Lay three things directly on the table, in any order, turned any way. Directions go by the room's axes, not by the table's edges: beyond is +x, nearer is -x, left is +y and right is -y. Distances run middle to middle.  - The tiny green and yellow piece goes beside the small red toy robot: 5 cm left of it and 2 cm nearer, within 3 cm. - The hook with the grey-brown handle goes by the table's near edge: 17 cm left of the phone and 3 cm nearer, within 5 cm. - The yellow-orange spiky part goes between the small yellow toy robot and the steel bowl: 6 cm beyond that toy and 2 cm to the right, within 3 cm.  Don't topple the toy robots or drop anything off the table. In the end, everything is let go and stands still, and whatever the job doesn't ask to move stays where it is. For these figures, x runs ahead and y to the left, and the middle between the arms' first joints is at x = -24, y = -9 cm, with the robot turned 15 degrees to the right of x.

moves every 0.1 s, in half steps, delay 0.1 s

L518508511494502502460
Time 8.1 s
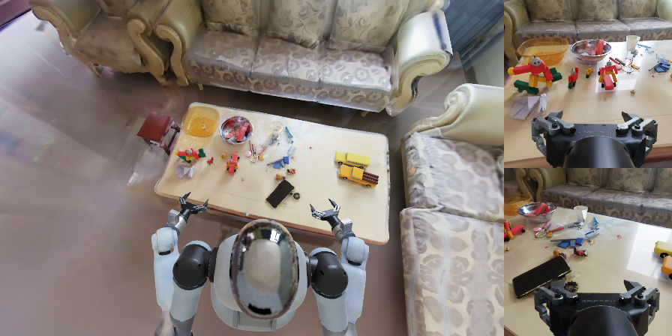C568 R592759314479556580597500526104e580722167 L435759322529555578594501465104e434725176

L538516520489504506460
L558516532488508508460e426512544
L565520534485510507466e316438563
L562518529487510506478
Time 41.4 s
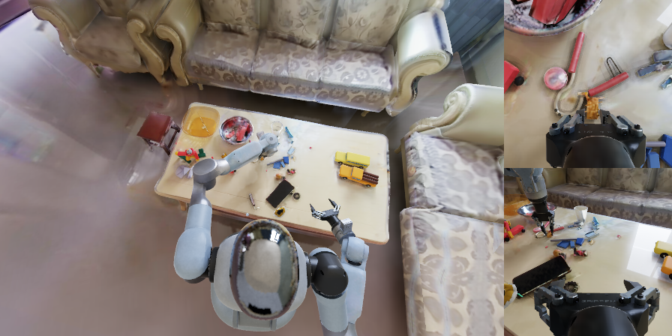C568 R592759314479556580597500526104e580722167 L520792390493598519594499535028e453702325

L498500501500500500492
L498500501
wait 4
L500482500
L500462500
L501430504
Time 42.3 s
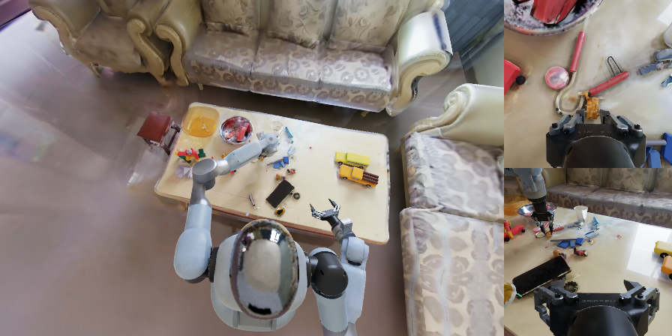C568 R592759314479556580597500526104e580722167 L519790390493598519594500535028e452701326

L499410504
L494394506
L485386507
L471386509
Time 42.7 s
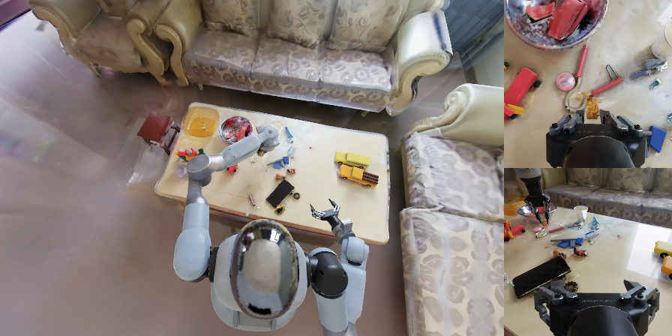C568 R592759314479556580597500526104e580722167 L518773390493598518594500535028e448693327

L461390510
L437404512503508501490
L418418513503516501490
L415450510503516501490
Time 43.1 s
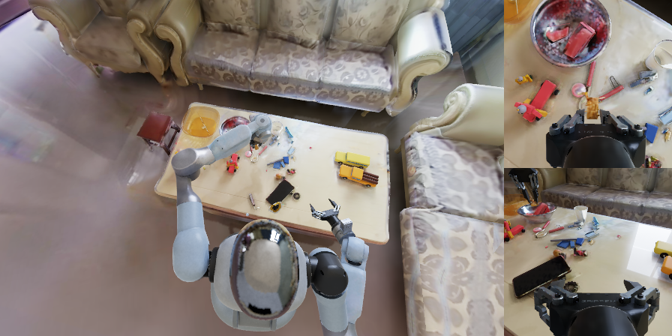C568 R592759314479556580597500526104e580722167 L508754391495598519595499531028e438681328

L423472510503512501490
L432484505500512500490
L461488502500508500490
L459494504500506500490
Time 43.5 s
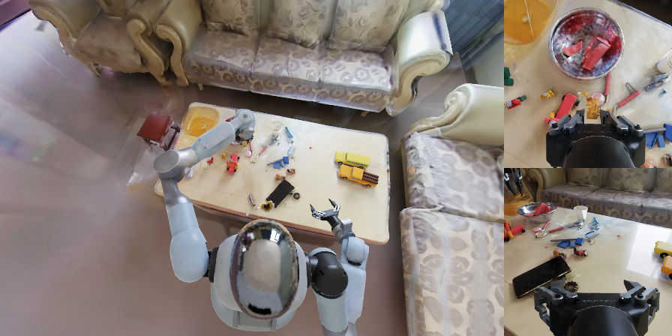C568 R592759314479556580597500526104e580722167 L494749392496598519597500523028e426677324

L447498504500510500490
L423500510500508500490
L456498506502506499490
L460510506502508499490e470484484
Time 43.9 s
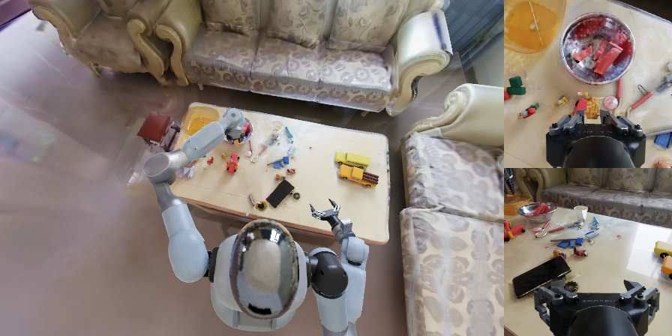C568 R592759314479556580597500526104e580722167 L481748394497598520598500518028e417676320

L452522507500514500490e467484481
L426526511499512503490
L456514508500506500490
L465530509500502500490
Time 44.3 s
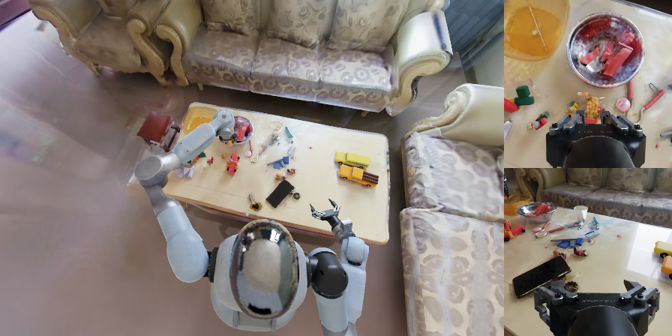C568 R592759314479556580597500526104e580722167 L472752395499598520600499509028e410675317

L464548512500504500490e489500493
L449560512498504501490e487502492
L463534510
L476536512
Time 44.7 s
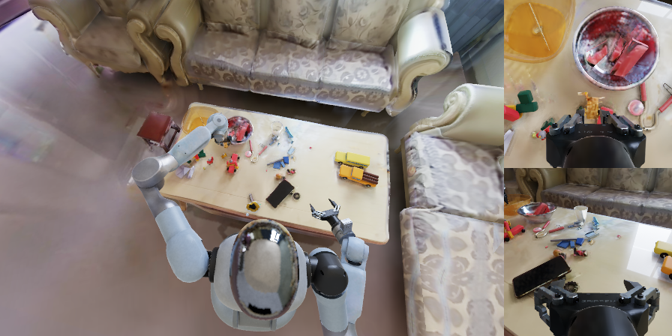C568 R592759314479556580597500526104e580722167 L465761397500598520600499506028e408675315

L481554514
L473568513e508518506
L483544507e508516504
L490546507e510524505
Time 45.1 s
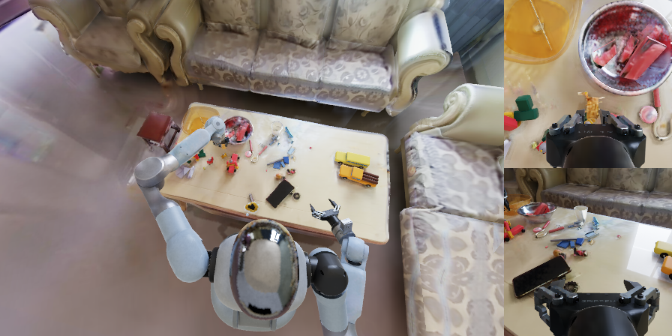C568 R592759314479556580597500526104e580722167 L460771400500598520600499506028e409676315

L495554512
L492562507
L493540504
L497530505
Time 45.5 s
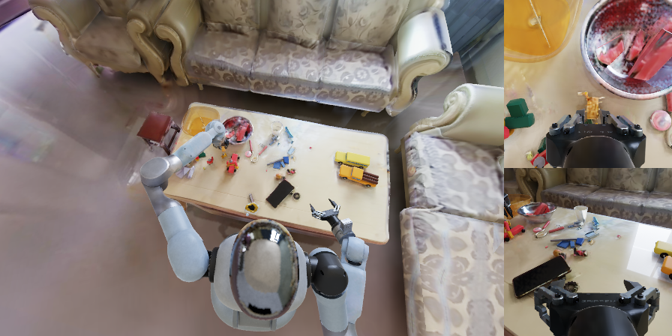C568 R592759314479556580597500526104e580722167 L459780401500598520600499506028e411680316

L500530506
L501532504
L499524504
L501516504
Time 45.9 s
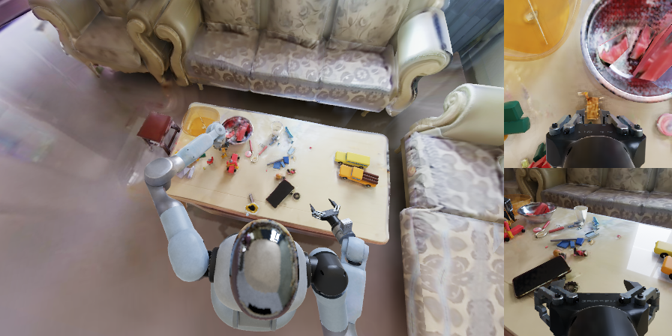C568 R592759314479556580597500526104e580722167 L459786403500598520600499506028e413683317

L501514504e511486509
L501514504e514484510
L495508506
L498506507
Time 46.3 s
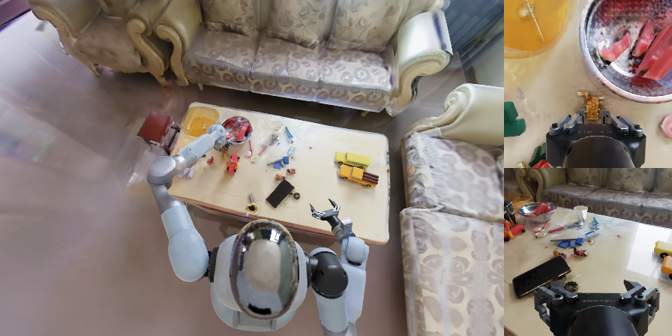C568 R592759314479556580597500526104e580722167 L459790403500598519600499506028e415682318

L502508506
L503510503
L501506502e508490506
Le508488506
